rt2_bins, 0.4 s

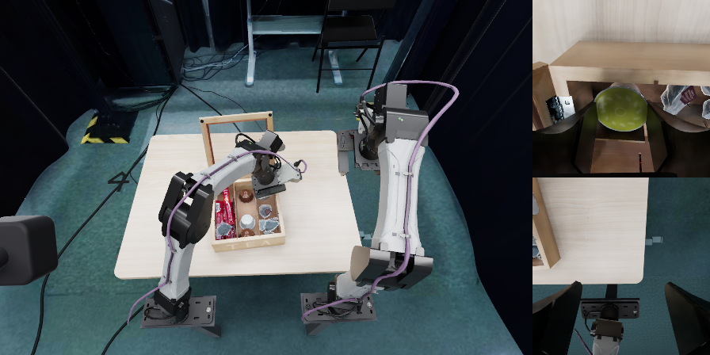R 277 -275 298, 43 -1 -90, -1 -100 1, 86. L 364 -26 65, 11 -30 -95, -99 -10 -8, 48. Camera -133 -29 884, 56 0 -83, -3 -100 -1

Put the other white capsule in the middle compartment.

0 128 128 128 128 128 128 0 139 121 163 120 117 128 122
